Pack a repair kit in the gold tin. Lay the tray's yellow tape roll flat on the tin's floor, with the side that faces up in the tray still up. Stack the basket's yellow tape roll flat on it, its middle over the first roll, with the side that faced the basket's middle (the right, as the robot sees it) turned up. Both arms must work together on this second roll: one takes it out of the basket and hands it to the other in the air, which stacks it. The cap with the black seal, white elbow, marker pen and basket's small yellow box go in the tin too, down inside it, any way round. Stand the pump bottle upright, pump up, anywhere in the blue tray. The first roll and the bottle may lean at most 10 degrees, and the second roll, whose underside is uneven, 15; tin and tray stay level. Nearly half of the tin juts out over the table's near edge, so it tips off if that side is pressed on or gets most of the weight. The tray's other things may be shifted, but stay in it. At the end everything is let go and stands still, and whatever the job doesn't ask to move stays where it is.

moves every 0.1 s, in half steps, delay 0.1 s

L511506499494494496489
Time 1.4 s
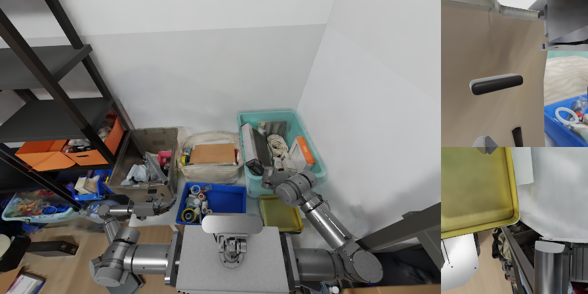C548 R613746353501600501427499568124e575654339 L398752374501536593595470510129e368746294

R504498503 L524510495487488491489
R504498503 L524510495487490491500e504506464
L524508495487490493493e499502462
L526510494485488492493
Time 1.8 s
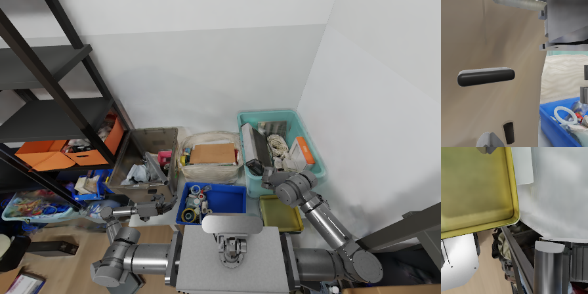C548 R613746353501600501427499568124e575654339 L402754374496544590592467520114e370748290

L529512494484486490500
L519506497492492493500
L519506497492492493493
L525510496487488491493
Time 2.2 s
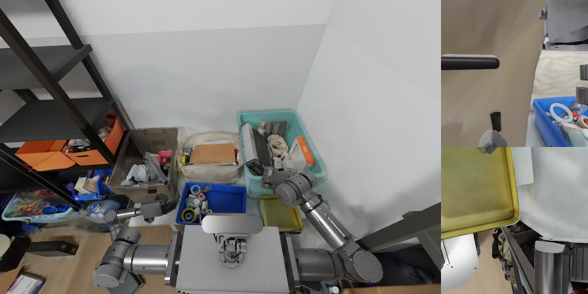C548 R613746353501600502427499568124e575654339 L406756374491552585588465531107e374750285

L529510494484486490500
L518506495490492494500
L519504497492492493492
L525508496487488491492
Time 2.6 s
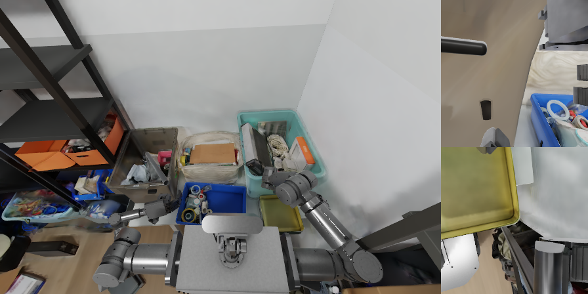C548 R613746353501600502427499568124e575654339 L410758373488561579584464541098e380752281

L529510494484488490500
L519506497490492494500
L519504497491492496492
L527508495487490493492
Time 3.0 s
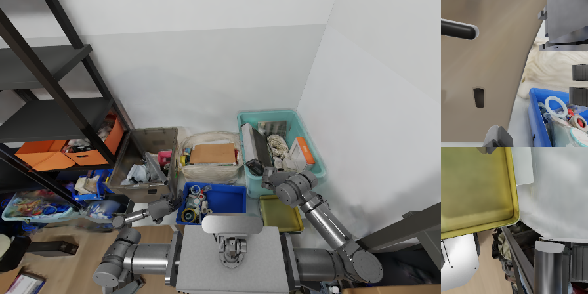C548 R613746353501600502427499568124e575654339 L414760373485568571578464551090e385753277

L529510494486488489500
L521506496489492492500
L521506496492492493492
L525508496489488492491
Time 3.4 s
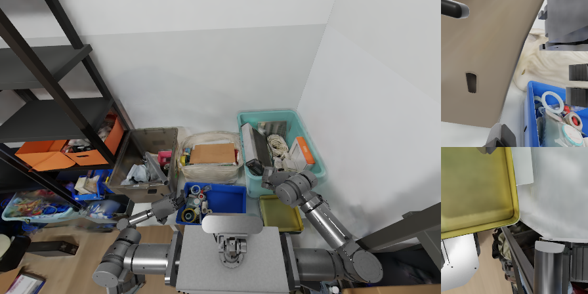C548 R613746353501600502427499568124e575654339 L419761372484575564572465560081e391754274

L529510496484486490500
L521506498489492492500
L521506496492492493492
L525510496487490493492
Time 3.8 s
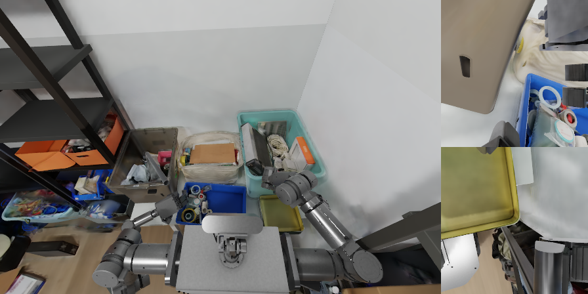C548 R613746353501600502427499568124e575654339 L423763372483582555565467569072e398755271

L528512497487488491500
L523508497489490492500
L522510495489490492491
L523512497489490492491e527494482
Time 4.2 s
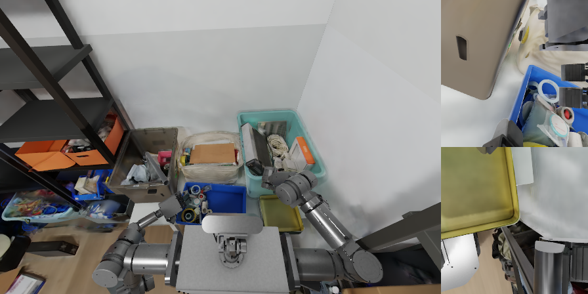C548 R613746353501600502427499568124e575654339 L427766371484587547558470576064e404754268

L527512495487490491500e529494483
L523510497489490492500
L521510498492490493491
L521512496490492494491
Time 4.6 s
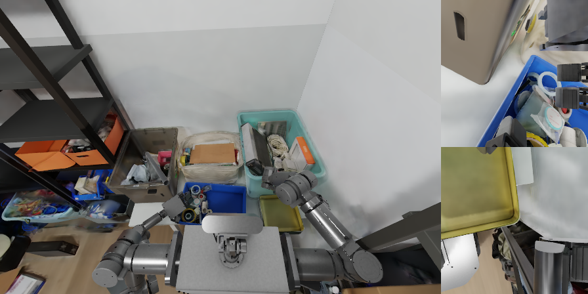C548 R613746353501600502427499568124e575654339 L432769370486592538549474583052e410753265

L519512497490494494500
L517510498493494495500
L515508499496494496500
L514506497496494496500
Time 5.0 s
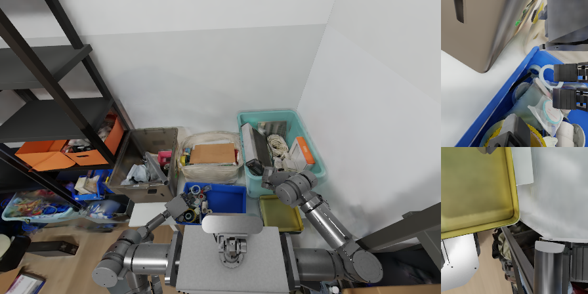C548 R613746353501600502427499568124e575654339 L435771370487594532545477586044e415752263

L511504499496496496500
L511504499496496496492
L511504499496496497492
L510504497496496497500
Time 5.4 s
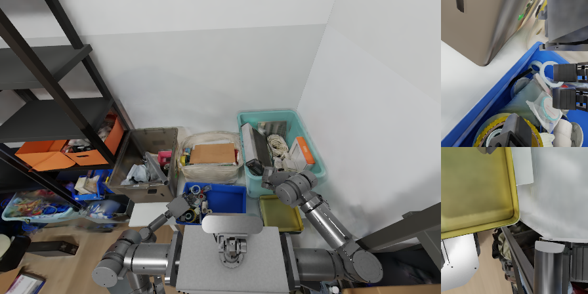C548 R613746353501600502427499568124e575654339 L437773370488595528540479589038e419751262

L508504498
L509504500496498497500
L509502500496498497500
L506502499498498496500
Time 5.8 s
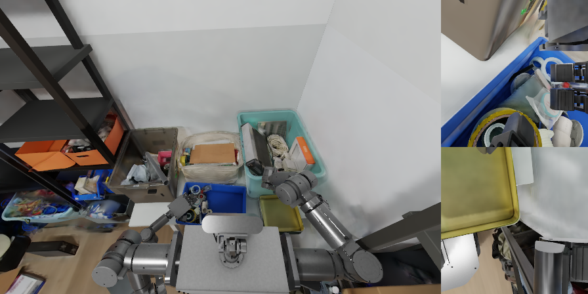C548 R613746353501600502427499568124e575654339 L439774370489596525538481590035e421750262

L506502499498498496500
L506502499
L506500499499498498500
L506500499
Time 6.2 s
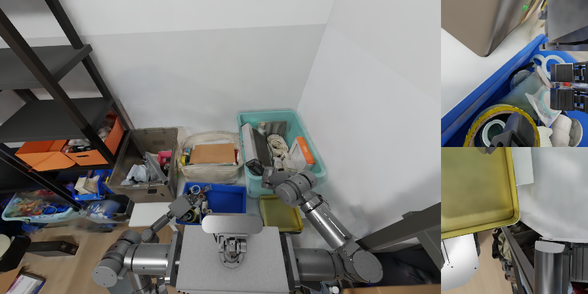C548 R613746353501600502427499568124e575654339 L440775369491597523537482591035e422750261

L506500499499498498500
L506500499499498498500
L506500499497498499500
L507500501
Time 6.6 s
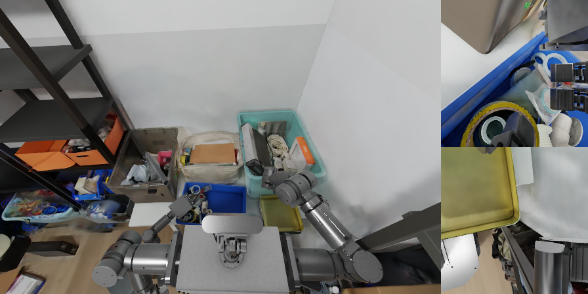C548 R613746353501600502427499568124e575654339 L440776369491597522535483592035e424749261

L507502501498498496500
L506502499
L504500500
L504498500499498498500
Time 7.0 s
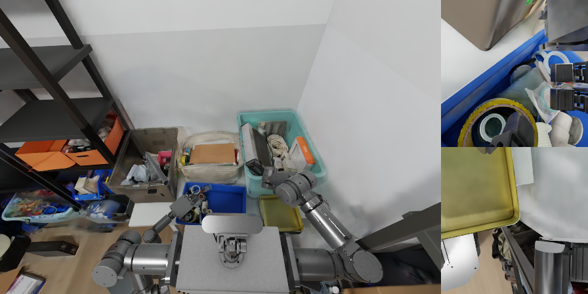C548 R613746353501600502427499568124e575654339 L441777369491598520534484593035e425749260

L504498500
hold
hold
hold
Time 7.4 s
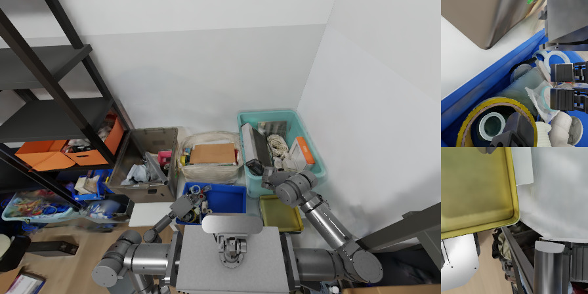C548 R613746353501600502427499568124e575654339 L441777369492598519533484593035e425749261

L501510502494500501500
L497522504487500500500
L495526507487500500500
L496518506492500502500
L498516505494500501500
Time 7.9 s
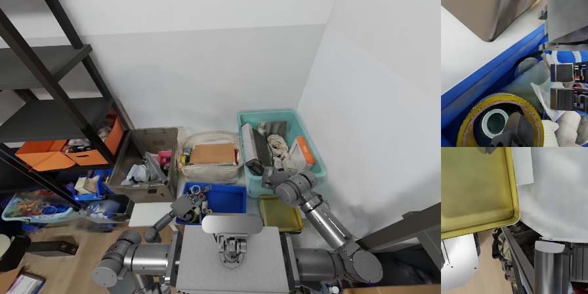C548 R613746353501600502427499568124e575654339 L441781370492599512533492594035e425750263

L498522505491500500500
L496526506489500501500
L498518505494500501500
L498516505
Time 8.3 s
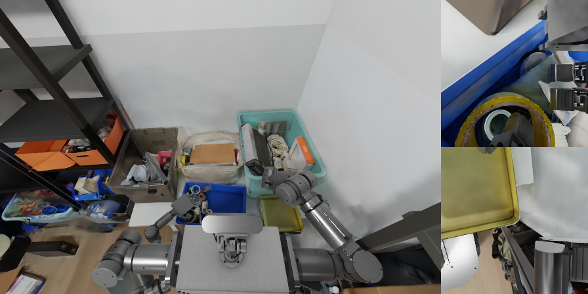C548 R613746353501600502427499568124e575654339 L441785371492600505533498594035e424751266

L499522507
L500514504497500499464
L498508501498500501464
L497504499
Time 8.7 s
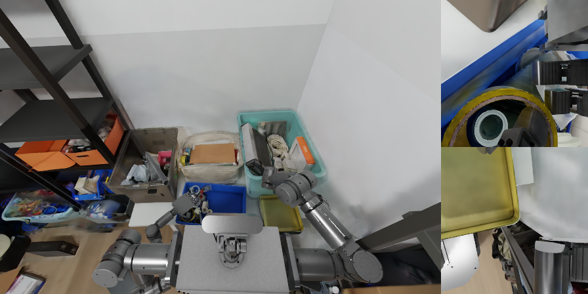C548 R613746353501600502427499568124e575654339 L441787372493600505533498594002e424751267

L500500500
L497502499
hold
hold
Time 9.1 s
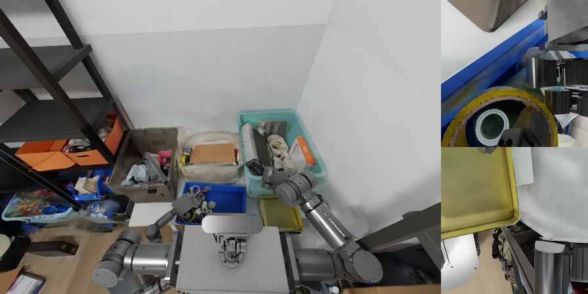C548 R613746353501600502427499568124e575654339 L441788372492600505533498594000e423751267

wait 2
L502484495
L502466490
L511448490
L519438493
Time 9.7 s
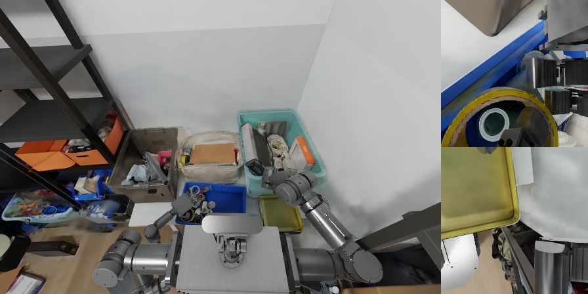C548 R613746353501600502427499568124e575654339 L441785371491600505533498594000e423751266

L532432502
L541430506
L537444506
L528458506
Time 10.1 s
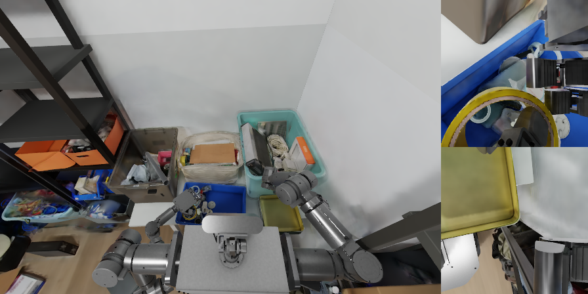C548 R613746353501600502427499568124e575654339 L448770370491599504533499594000e427750266

L513478503
L503492501
hold
hold
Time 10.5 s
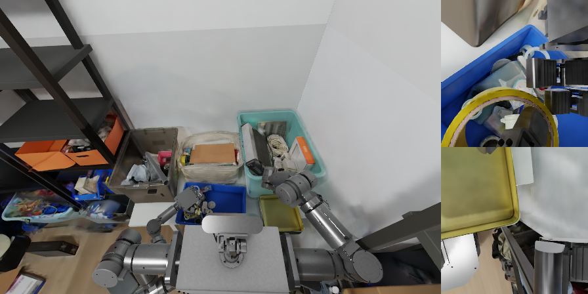C548 R613746353501600502427499568124e575654339 L450766371491599505533498594000e430749267

hold
L515502508496496493500e510496502
L553512525491490478500e530486503
L599520535486486464500e551474503
L632522534480484461500e560466503
L633514524479488468500e554466504
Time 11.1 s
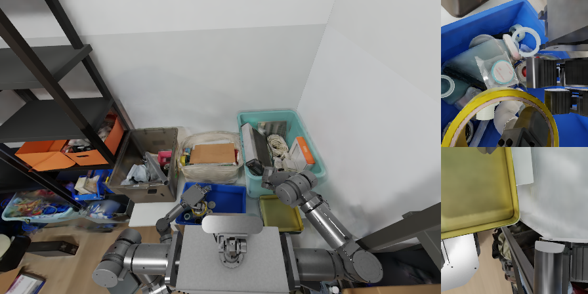C548 R613746353501600502427499568124e575654339 L465769376509600497525501597000e437746268

L595504510487494479500e536476504
L539500502496498493500e513490500
L507500501
hold
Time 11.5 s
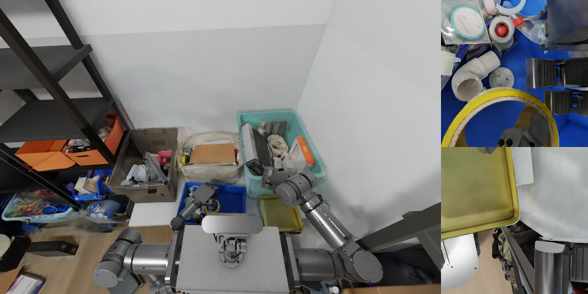C548 R613746353501600502427499568124e575654339 L481771378521597490522506597000e443741268

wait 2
L509506504498498501500e504498504
L533526512493496504500e514492511
L565544518489494510500e522486518
L587546517490494516500e529482521
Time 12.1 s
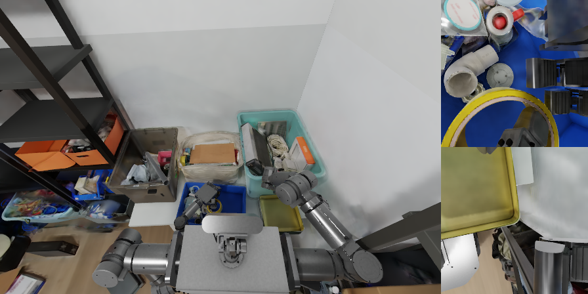C548 R613746353501600502427499568124e575654339 L485775380519597487519510598000e445740270

L592536509492498520500e529480521
L580522502497500520500e523482520
L552508501500500513500e514488511
L521500501e507494505
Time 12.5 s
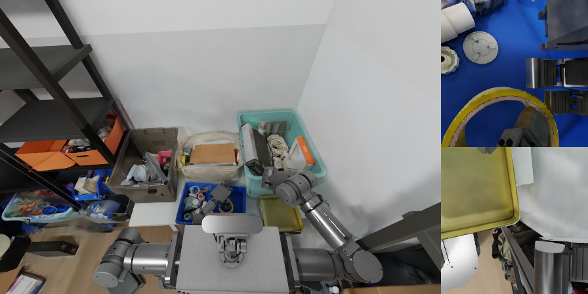C548 R613746353501600502427499568124e575654339 L503782381506598482516517597000e450737273

hold
hold
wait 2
L500512500
L500524500
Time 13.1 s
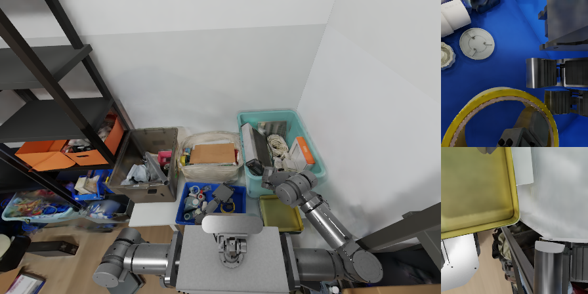C548 R613746353501600502427499568124e575654339 L504782381505598482516517597000e450737274

L500528500
L500520500e467524510
L500520500e464526514
L498526501
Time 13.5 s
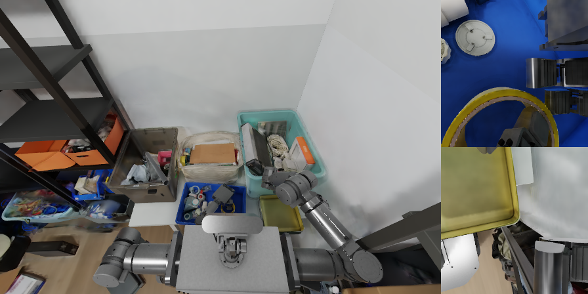C548 R613746353501600502427499568124e575654339 L504787381505598482516517597000e445741276

L500526500
L500522500
L500520500
L500510500500502500538
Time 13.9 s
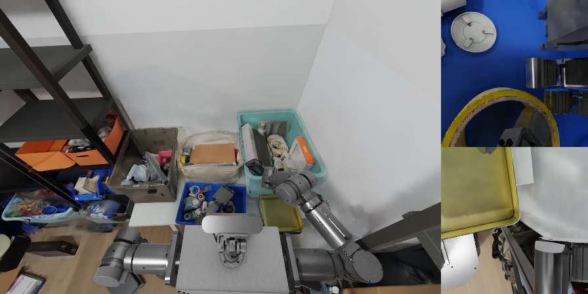C548 R613746353501600502427499568124e575654339 L504792381505598483516516597000e439744279

L502500499500502500538
L500500500501500502519
hold
hold
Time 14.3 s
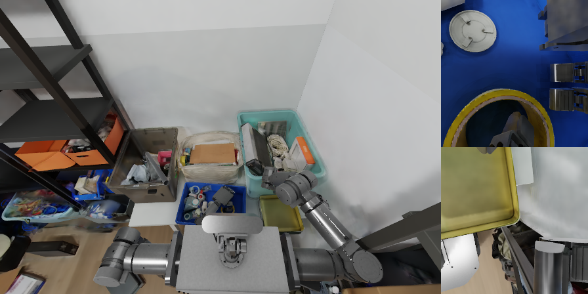C548 R613746353501600502427499568124e575654339 L504793381504598483516516597034e437745280

hold
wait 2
L498474501500500500507
L496448500500500500507
L484446499502502504527
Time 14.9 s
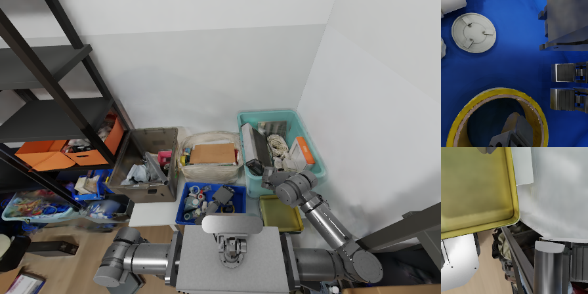C548 R613746353501600502427499568124e575654339 L504789382505598483516516597038e440744278

L479448497500500500525
L477450498500500500534
L479450499500500500525
L479454499498500501532e509492495
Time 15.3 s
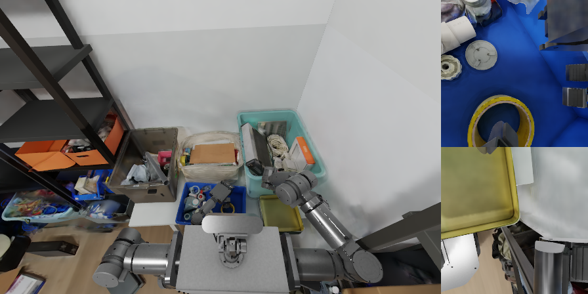C548 R613746353501600502427499568124e575654339 L500777382505599483517516597080e449737273

L479454499498500501523e499500498
L485474501502500504510
L497494499
hold
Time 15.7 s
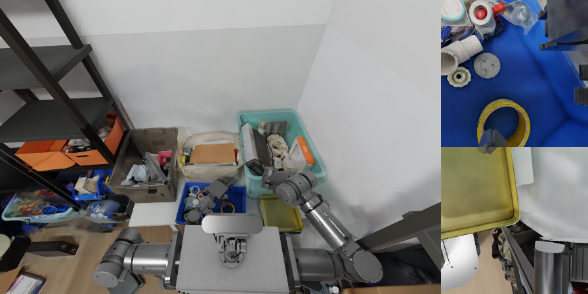C548 R613746353501600502427499568124e575654339 L496770382505598483516516597106e450736272

hold
hold
L484476504511498499500
L470454506519498497500
L453432508527494495505
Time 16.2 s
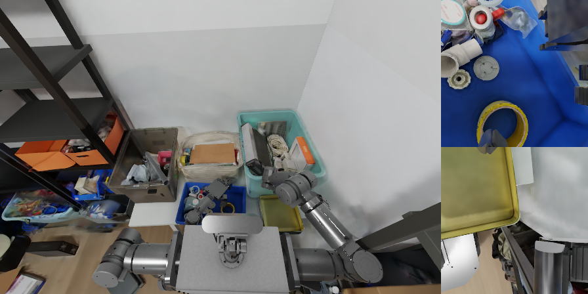C548 R613746353501600502427499568124e575654339 L495767382506599487515512598106e448738271

L440416510533492494505
L434418516530492494507
L429424525528490493506
L450454525515492495506e454526515
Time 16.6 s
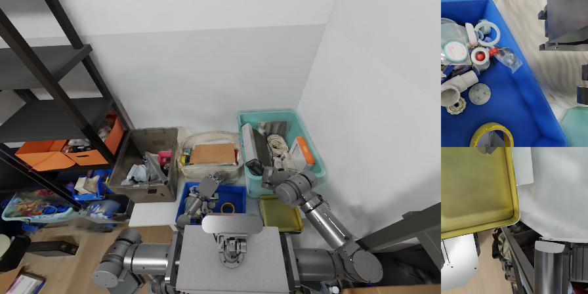C548 R613746353501600502427499568124e575654339 L482750385510599510510489599112e437744268

L473482523505496497505e479514520
L480492522504498498500
L483492520503498496500
L483492520
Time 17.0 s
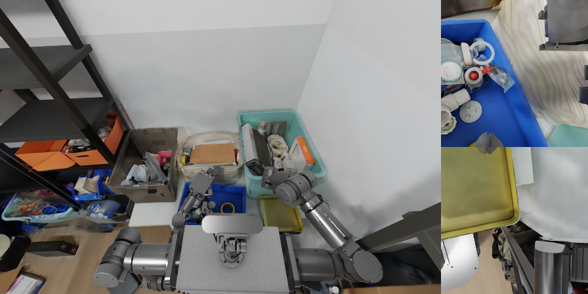C548 R613746353501600502427499568124e575654339 L475745390512598516506483598117e432747271

L480492519502496499500
L480490519
L482492518503498496500
L484494522
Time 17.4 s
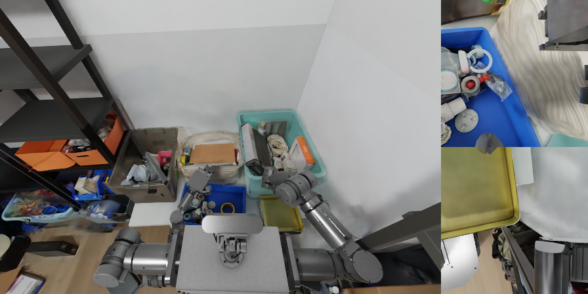C548 R613746353501600502427499568124e575654339 L471744394513598517504482598117e431748275

L485496523499498498500
L485496523
L485496523500498500500
L484496522502498499500
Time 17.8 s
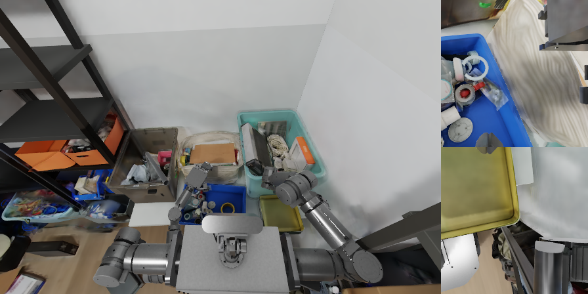C548 R613746353501600502427499568124e575654339 L468743398513598518502482598117e431749279

L486496521
L488498517499498498500
L490498516
L491498513
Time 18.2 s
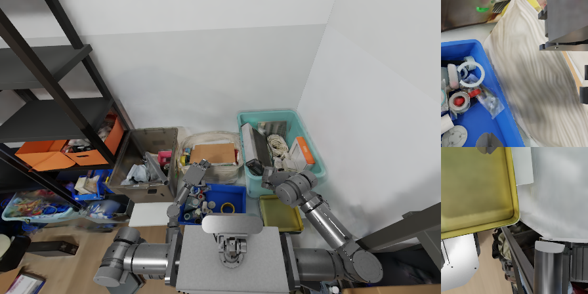C548 R613746353501600502427499568124e575654339 L465742402514597518501482598117e430749283

L492496511
L492498511499498498500
L492498511
L494498510
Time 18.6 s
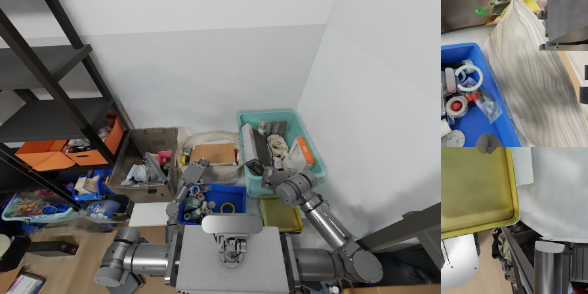C548 R613746353501600502427499568124e575654339 L463742405515597518500482598117e430749285

L496498509
L496500509
L496500509
L496498506
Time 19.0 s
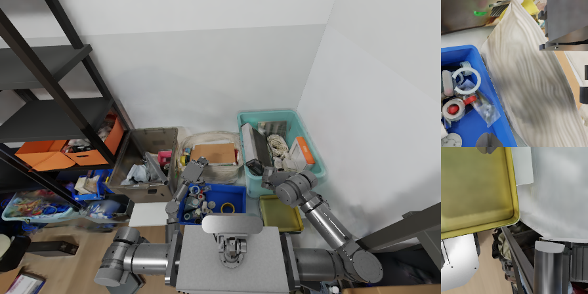C548 R613746353501600502427499568124e575654339 L462742407515597518499482598117e430749287

L496498506
L496500504
L497500504
L497500504501498497500
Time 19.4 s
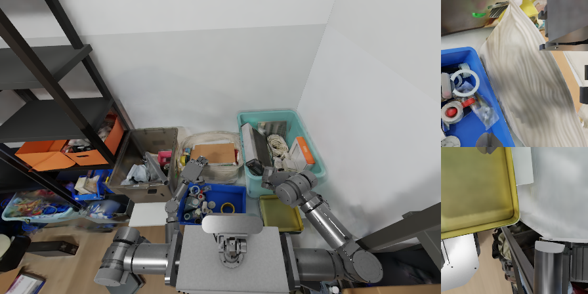C548 R613746353501600502427499568124e575654339 L462741408515597518499482598117e430749288

L497498504
L498498505
L498500505
L497500504
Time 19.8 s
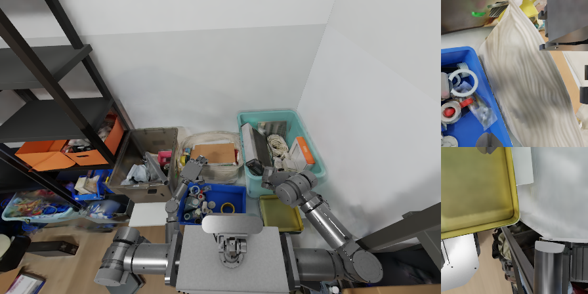C548 R613746353501600502427499568124e575654339 L461741409516597518498482598117e430749289

L497500504
L497500504
L497498504
L497498504
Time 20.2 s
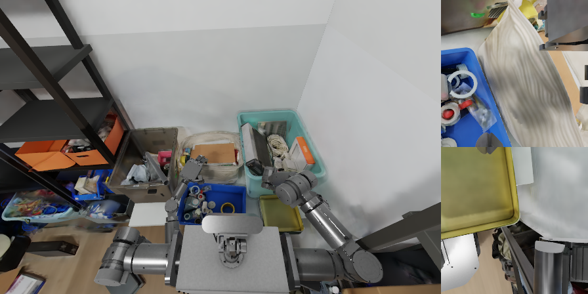C548 R613746353501600502427499568124e575654339 L461741410516597518498482598117e429749289

L497500504
hold
hold
hold
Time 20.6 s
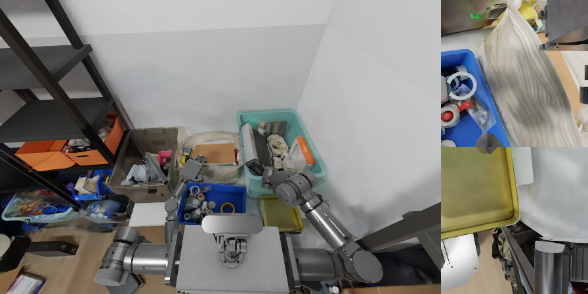C548 R613746353501600502427499568124e575654339 L460741410516597518498482598117e429749290

hold
R498502501498498501500e500500500
R488510504496490504500e499500498
R475520508493478508500e496498497
R462528513488466513500e496498496
R446534518485456519500e495496494
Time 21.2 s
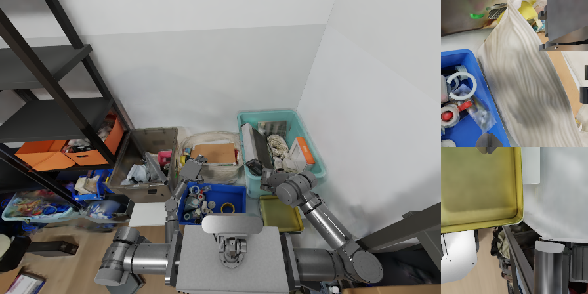C548 R609749354497600497420499560124e574654339 L460741410516597518498482598117e429749290

R428538521484448522500e494496492
R410540521482442522500e491498491
R390540518483434524500e488498490
R370536514484430526500e487498488
